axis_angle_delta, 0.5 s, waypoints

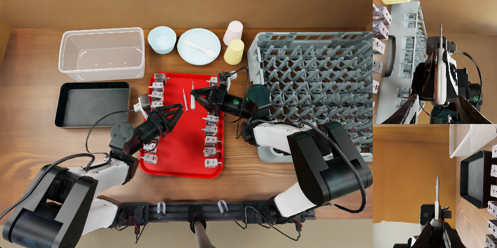R 351 -3 192, 34 94 -4, -2 -3 -100, 10. L 300 46 190, 60 -80 -2, 3 -1 100, 34. Camera 60 28 787, 31 -1 -95, -2 -100 0

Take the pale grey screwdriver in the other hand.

right position: -5.8 -0.3 -1.5; rotation: -0.81 -0.55 0.20 32.2; gripper: 0.0
left position: 1.7 13.9 1.2; rotation: -0.01 -0.03 1.00 21.5; gripper: 3.5
